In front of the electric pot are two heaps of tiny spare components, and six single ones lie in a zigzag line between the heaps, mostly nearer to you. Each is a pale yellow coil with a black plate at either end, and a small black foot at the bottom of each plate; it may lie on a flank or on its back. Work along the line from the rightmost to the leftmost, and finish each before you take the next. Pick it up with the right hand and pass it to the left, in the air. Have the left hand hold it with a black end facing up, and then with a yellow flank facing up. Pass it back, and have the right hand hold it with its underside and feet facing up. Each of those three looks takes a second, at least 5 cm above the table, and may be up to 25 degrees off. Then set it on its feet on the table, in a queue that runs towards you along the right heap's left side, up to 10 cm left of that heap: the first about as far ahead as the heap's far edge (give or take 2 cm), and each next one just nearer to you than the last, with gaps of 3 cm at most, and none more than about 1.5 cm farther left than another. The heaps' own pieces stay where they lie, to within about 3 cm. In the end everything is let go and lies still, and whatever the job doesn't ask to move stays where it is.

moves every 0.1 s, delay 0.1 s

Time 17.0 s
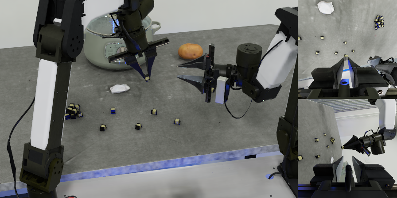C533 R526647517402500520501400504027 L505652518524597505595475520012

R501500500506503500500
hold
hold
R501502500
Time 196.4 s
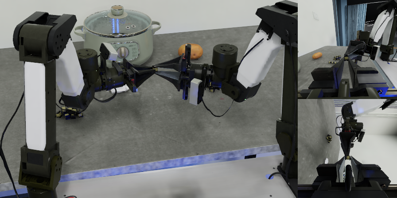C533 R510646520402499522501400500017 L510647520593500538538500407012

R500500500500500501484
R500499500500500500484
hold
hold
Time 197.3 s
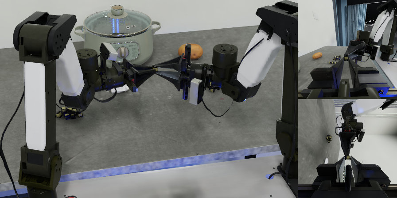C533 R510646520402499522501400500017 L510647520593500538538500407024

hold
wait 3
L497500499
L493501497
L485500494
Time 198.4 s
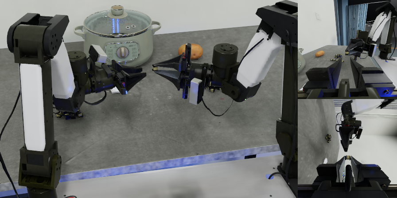C533 R510644520403496522502400493017 L502647517592500539539500408025

R503471509518504504490 L489499493
R503471509518505503490 L495499496
R504473509518506503490 L498498498
R504475509517506502490 L500499498
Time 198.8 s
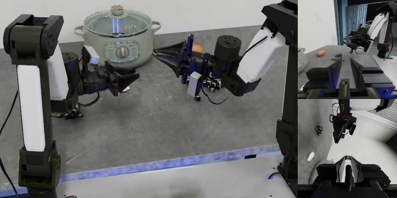C533 R511632523404485525506405468017 L499647516592500539539500408025

R504476509517506502490
R502486506511504502490
R502489505511505502490
R502486505512505502490
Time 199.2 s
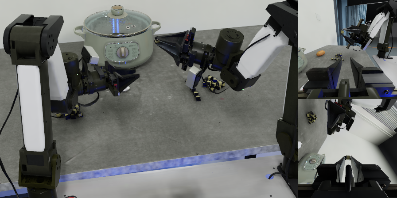C533 R512626525406479528507411454017 L499647516592500538538500408025

R502486505511505502490
R502489504511505501490
R502490504510505501490
R502490503510504502490
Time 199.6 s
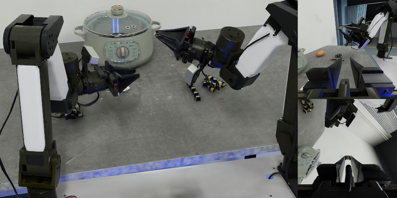C533 R513622526408474529505417444017 L499647515592500538538501408025

R501492503508504501490
R501492503509504501490
R501492504510505502490
R502491503511506502490
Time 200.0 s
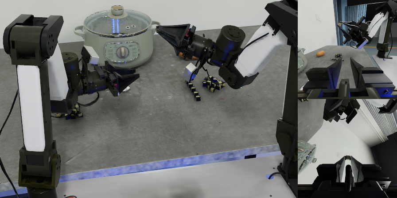C533 R513619527410470530504424435017 L499647515592500538538501408025

R502494502529512494490
R501496501546518486490
R500498501556522482490
R500499502558523481490
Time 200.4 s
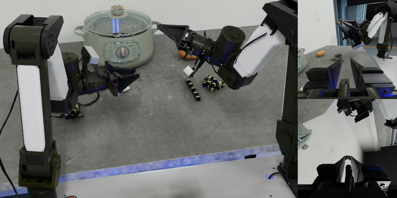C533 R513618527411467531482462409017 L499647515592500538538501408025

R501499501538515488490
R501499501518507495490
R501499500506502499490
R500499500
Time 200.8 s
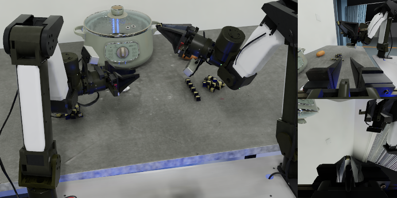C533 R513618528411467532469494405017 L499647515592500538538501408025

hold
hold
hold
hold
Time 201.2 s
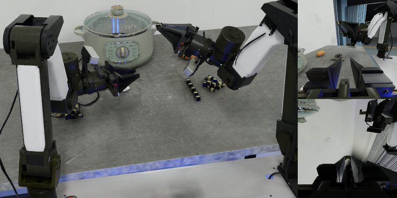C533 R513618527411466531468495405017 L499647515592500538538501408025

hold
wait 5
R500500500479492507490
R500500500458484514490
R500500500445479518490
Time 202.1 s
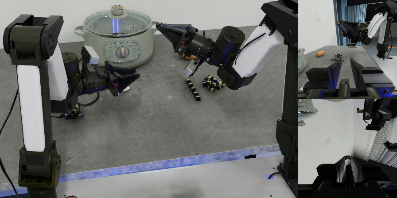C533 R513618528411466531477473406017 L499647515592500538538501408025

R500500500442478519490
R500502501441478520490
R500502501440478520490
R500502501440478520490
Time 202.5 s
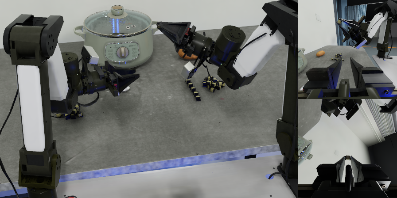C533 R513617527411466531513417446017 L499647515592500538538501408025

R501502501439478520490
R501502502439478520490
R500503502439478520490
R500504502439477520490
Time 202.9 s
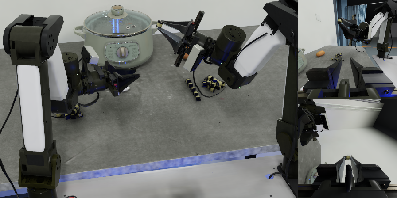C533 R513617527411465530544415530017 L499647515592500538538501408025

R500503502439478520490
R505512503453490511490
R511521505467502501490
R516532507476508495490
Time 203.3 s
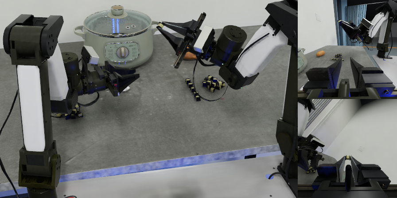C533 R516621527412472539548448571017 L499647515592500538538501408025

R519538508479510494490
R513528506485507496490
R515525506486508497490
R519529506484509496490
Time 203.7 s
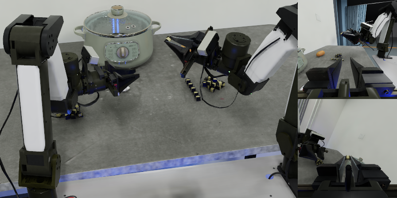C533 R520630529415483549551458575017 L499647515592500538538501408025

R515524505487507497490
R516525505487508497490
R520529505484511497490
R523534506482514496490
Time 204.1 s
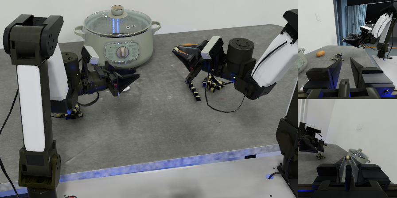C533 R527639530420497560558468575017 L499647515592500538538501408025

R522534506481514496490
R521533505481514497490
R520533504482515497490
R519532504483516498490
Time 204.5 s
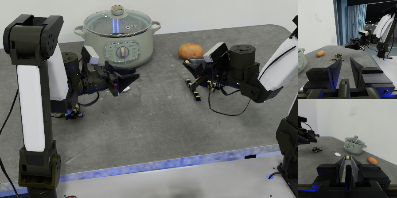C533 R535651532433514572570481569017 L499647515592500538538501408025

R518530504483516498490
R517528504484516498490
R516527503484517498490
R514525504485518499490
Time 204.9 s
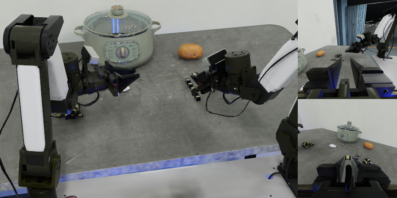C533 R540661533448532579582492557017 L499647515592500538538501408025

R514525504486518499490
R513524504486519499490
R511522504487519499490
R510521503488520499490
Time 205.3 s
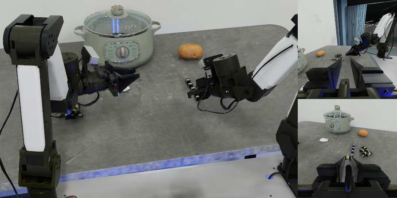C533 R544670535467547582593499538017 L499647515592500538538501408025

R509520503488520499490
R508518503493514500490
R507517502497507500490
R504514503
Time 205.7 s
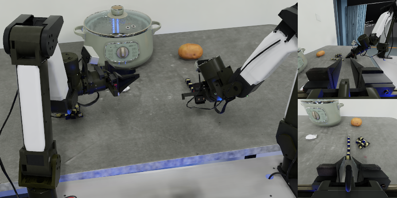C533 R546678535481557580597500523017 L499647515592500538538501408025

R502511504
R501506503
R501505502
R501505502
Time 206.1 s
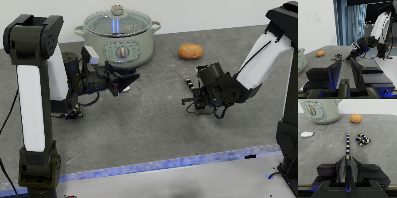C533 R546682536482557580598500522017 L499647515592500538538501408025

R501507502
R501506502
R501506502
R501505501
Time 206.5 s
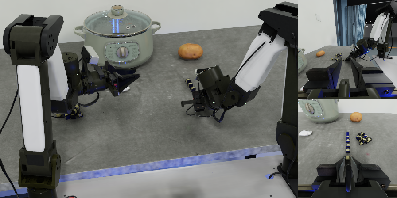C533 R546685537482557580598501522017 L499647515592500538538501408025

R501503501
hold
hold
hold
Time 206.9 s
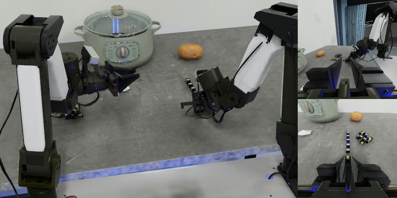C533 R546685537482556581598501522017 L499647515592500538538501408025

hold
hold
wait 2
R501500499500500500517
R501500499500500500517
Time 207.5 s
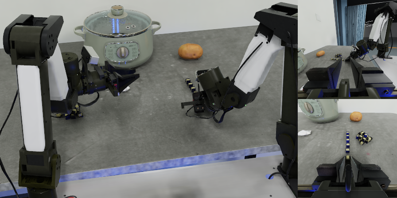C533 R546685537482556581598501521019 L499647515592500538538501408025

R500500500500500500513
hold
hold
hold
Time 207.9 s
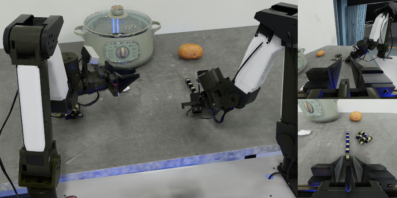C533 R546685537482556581598501521033 L499647515592500538538501408025

hold
R500496498
R501492495
R502483491
R504476487
R506465484
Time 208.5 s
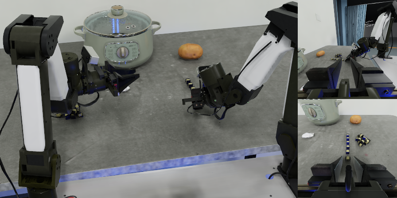C533 R546678535481555581598502522033 L499647515592500538538501408025

R507459483
R506464486
R506474488498501497500
R505488492498501498500
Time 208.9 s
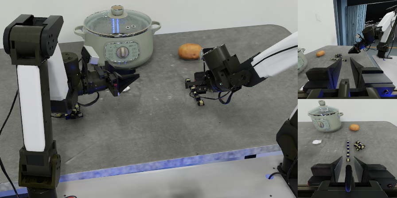C533 R547662529481555581598502522033 L499647515592500538538501408025

R504496497
R502500499
hold
hold
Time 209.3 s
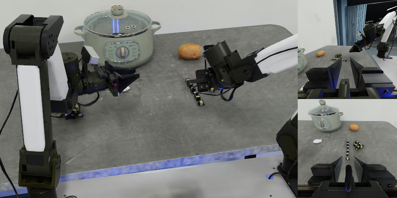C533 R548662529481556581597501522033 L499647515592500538538501408025

hold
hold
hold
hold
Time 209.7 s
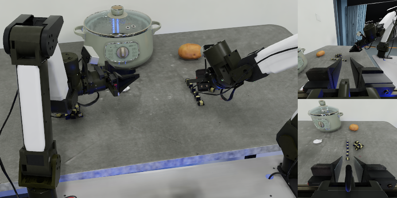C533 R548662529481556581598501522033 L499647515592500538538501408025

hold
hold
hold
hold
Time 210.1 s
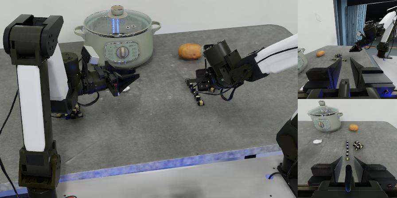C533 R548662529482556581598501521033 L499647515592500538538501408025

hold
hold
hold
hold
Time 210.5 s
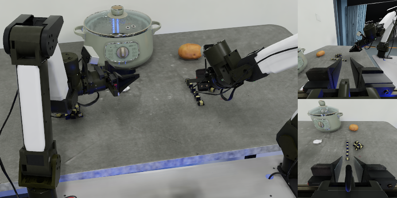C533 R548662529482556581598501521033 L499647515592500538538501408025

done
